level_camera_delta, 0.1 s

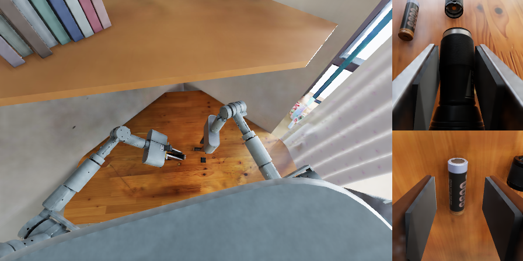R 59 803 380, -21 98 1, -2 0 -100, 37. L -64 791 318, 75 66 -2, -2 -1 -100, 26. Base. Head -15 60. Camera 856, 2 86 51, 100 -3 0

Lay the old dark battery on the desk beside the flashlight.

R500499502500500499499 L503497502500500500474 E500499
